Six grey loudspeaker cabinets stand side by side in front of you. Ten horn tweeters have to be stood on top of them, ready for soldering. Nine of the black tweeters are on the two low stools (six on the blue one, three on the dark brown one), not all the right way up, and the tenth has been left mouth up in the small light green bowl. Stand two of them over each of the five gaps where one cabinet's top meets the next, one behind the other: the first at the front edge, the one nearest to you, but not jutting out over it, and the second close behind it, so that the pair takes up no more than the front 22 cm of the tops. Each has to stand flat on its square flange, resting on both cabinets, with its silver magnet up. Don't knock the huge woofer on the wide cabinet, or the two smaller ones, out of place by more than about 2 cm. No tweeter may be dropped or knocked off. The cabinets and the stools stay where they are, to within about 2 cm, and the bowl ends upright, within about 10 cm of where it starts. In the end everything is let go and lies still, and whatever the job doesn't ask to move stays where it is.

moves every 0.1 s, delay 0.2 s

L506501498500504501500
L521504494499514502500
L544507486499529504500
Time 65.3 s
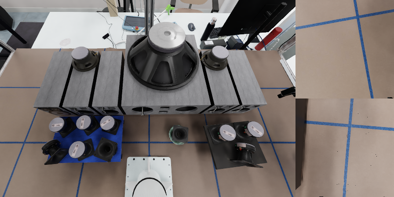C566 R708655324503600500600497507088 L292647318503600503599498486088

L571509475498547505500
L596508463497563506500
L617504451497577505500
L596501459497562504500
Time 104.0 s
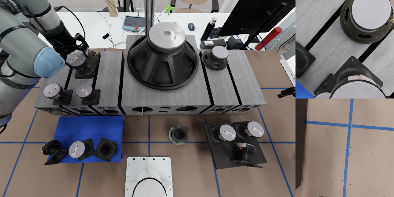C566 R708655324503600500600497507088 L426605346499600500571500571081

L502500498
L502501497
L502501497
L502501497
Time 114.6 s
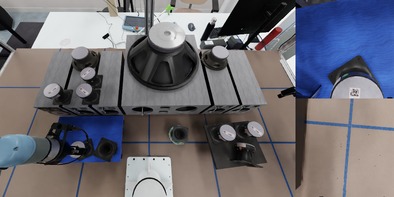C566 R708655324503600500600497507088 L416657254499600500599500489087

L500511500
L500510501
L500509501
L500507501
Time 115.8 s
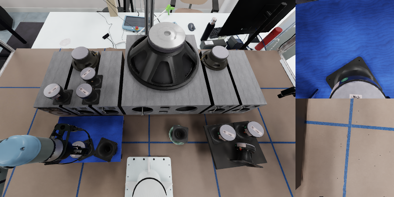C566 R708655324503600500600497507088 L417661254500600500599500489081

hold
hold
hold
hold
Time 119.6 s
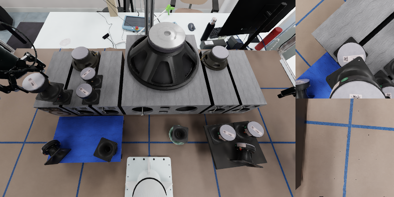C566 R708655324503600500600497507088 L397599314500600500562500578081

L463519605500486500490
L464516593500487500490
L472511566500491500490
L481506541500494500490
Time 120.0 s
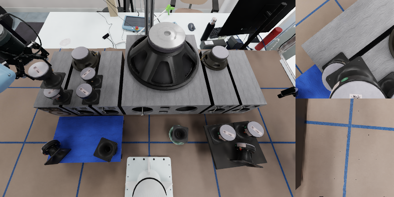C566 R708655324503600500600497507088 L391603333499600500555500583081

L490503522500497500490
L495501511
L498500505
L499500502
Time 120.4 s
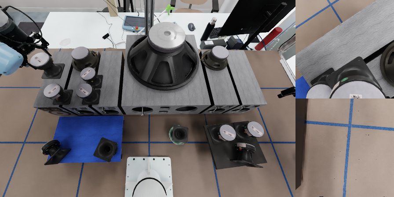C566 R708655324503600500600497507088 L386605346499600500550500587081

hold
hold
hold
hold
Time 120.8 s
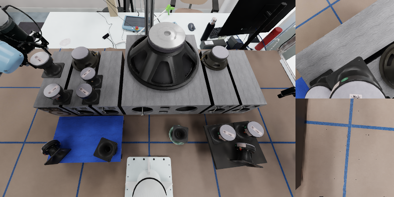C566 R708655324503600500600497507088 L386605347499600500550500587081

L500506500
L500512500
L500518499
L500523499
L500525499
L500525499
L500526499
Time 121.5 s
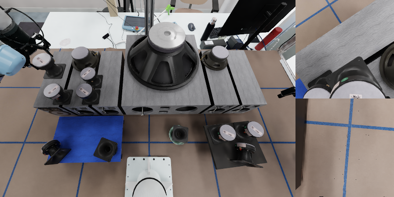C566 R708655324503600500600497507088 L386608347500600501550500587081

L499526499
L499526499
L499526499
L499527498
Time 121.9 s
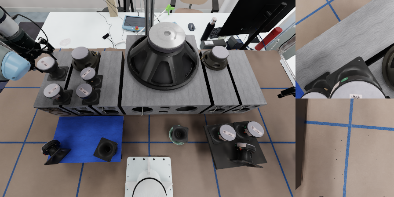C566 R708655324503600500600497507088 L386614347500600501550500587081

L500526498
L500526498
L500526499
L499526499
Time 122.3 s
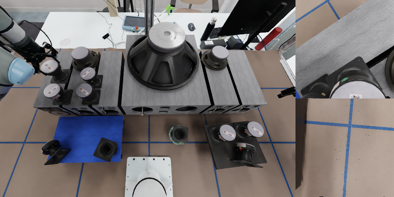C566 R708655324503600500600497507088 L386620347500600501550500587081

L499527499
L499527499
L499526499
L500522499
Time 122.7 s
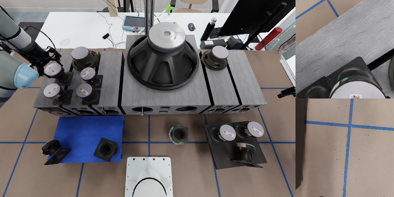C566 R708655324503600500600497507088 L386625347500600500550500587081

L500518499
L500513498
L499510498
L499508498
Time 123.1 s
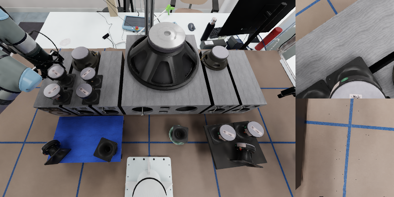C566 R708655324503600500600497507088 L386631347500600500550500587081

L499507499
L499506499500499500514
L499504499500499500506
L499503499500499500506
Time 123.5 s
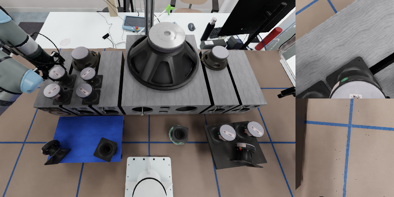C566 R708655324503600500600497507088 L386632347500600501550500587081

L499503499500500500506
L499502499
L499502498
L500502499
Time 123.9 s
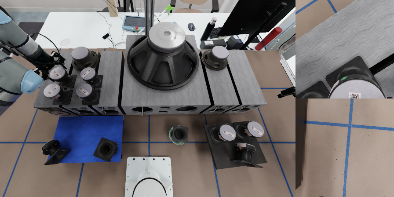C566 R708655324503600500600497507088 L386633347500600501550499587087

hold
hold
hold
hold
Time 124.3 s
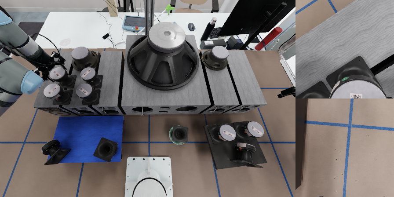C566 R708655324503600500600497507088 L386633347500600501550500587087

hold
L500477500
L500454500
L499443491501503492500
L499440483501506484500
L497444469501508477500
L496447459502510473500
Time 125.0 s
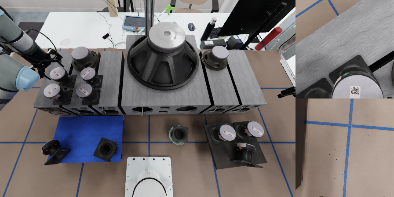C566 R708655324503600500600497507088 L386626346501600500550499586087

L496461465502508478500
L498473475502506484500
L499484485501504491500
L500491492501502495500
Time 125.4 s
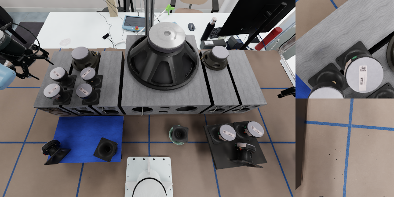C566 R708655324503600500600497507088 L385613337522597500555487582087

L500495496
L500497498
L500498500
hold
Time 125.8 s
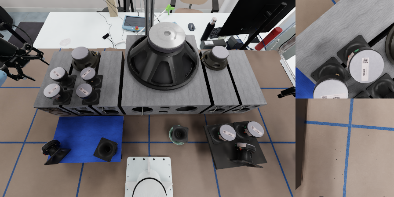C566 R708655324503600500600497507088 L385611335526596500556484581087

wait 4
L498503496
L494510483
L489519463500501498500
L485526440500502497500
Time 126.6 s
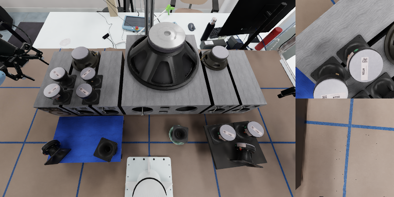C566 R708655324503600500600497507088 L384611335527596501556484581087

L483529420500502495500
L484526407500503494500
L487520403500502494500
L491512409500502494500
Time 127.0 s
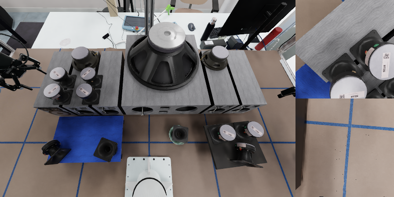C566 R708655324503600500600497507088 L381616323529596501557483581087

L495506427499502495500
L498502450499501497500
L499500469
L500500483
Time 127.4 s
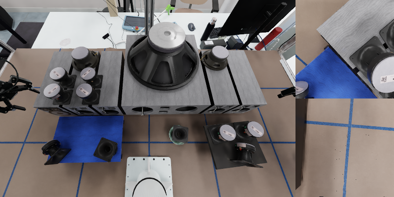C566 R708655324503600500600497507088 L378620302533594500557480580087

L500500491
L501500495
L501500497
hold
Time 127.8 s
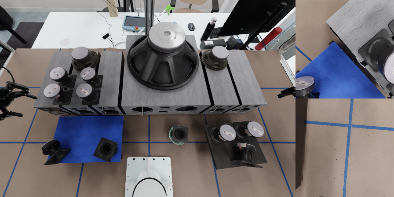C566 R708655324503600500600497507088 L377620297534594500557480580087

hold
hold
hold
L500502500
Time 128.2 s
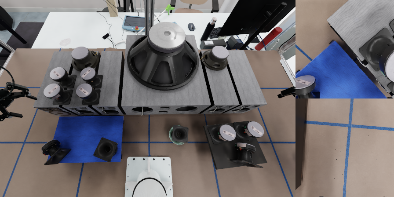C566 R708655324503600500600497507088 L377620296534594499557480580087

L499507499
L498515496500501501500
L497525492500502502500
L496534488500502503500
L495542483500503504500
L495549478500503504500
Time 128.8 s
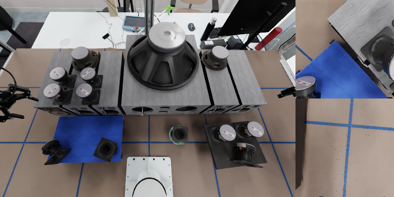C566 R708655324503600500600497507088 L377624295533594499558480579087

L494553472500503503500
L494555467501503502500
L494554462
L493551458501502500500
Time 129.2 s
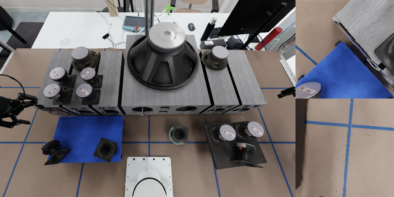C566 R708655324503600500600497507088 L376636289530595498561482577087

L493547454501501498500
L492541452501501497500
L492534451501500495500
L491527451501499494500
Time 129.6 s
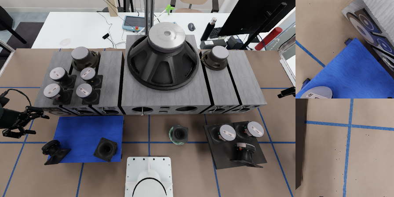C566 R708655324503600500600497507088 L375647280531595498562481576087

L491520452500499493500
L491513455500498493500
L491507460499498493500
L491503465499498493500
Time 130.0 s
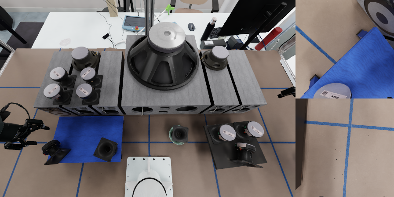C566 R708655324503600500600497507088 L374654269535594499561478576087

L492500472499498494500
L494500480499499496500
L495500488
L497500493
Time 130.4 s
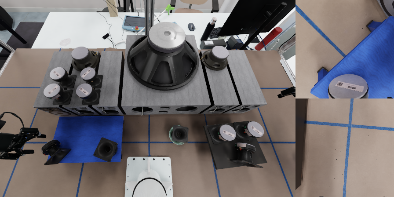C566 R708655324503600500600497507088 L372655259541591499559475577087

L497500497
L498500499
L498501500
hold
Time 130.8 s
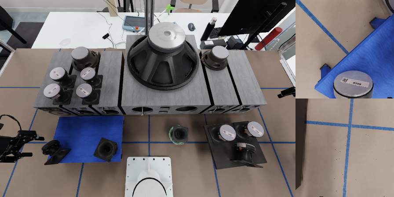C566 R708655324503600500600497507088 L371655257542591498558475577087

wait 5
L503505500
L505511499
L508516499
L510519499
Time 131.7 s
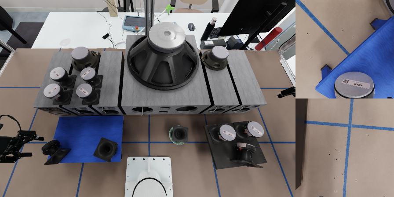C566 R708655324503600500600497507088 L371655257542591498558475577087

L511521499
L511519499
L510517500
L509515500
